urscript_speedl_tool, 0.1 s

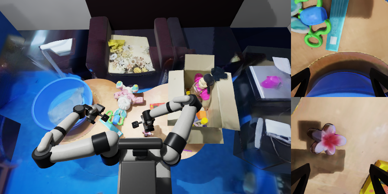R 0 1166 363, 0 100 0, -27 0 96, 86. L -349 1069 398, 0 100 1, -48 1 -88, 89. Camera 1271, -1 89 46, 100 1 0

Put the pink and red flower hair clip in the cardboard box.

speedl(in_tool([0.013, -0.002, 0.027, -0.02, -0.04, -0.05]), a=5) # right
rq_move(9) # right
speedl(in_tool([0.000, 0.000, 0.000, 0.00, 0.00, 0.00]), a=5) # left
rq_move(3) # left
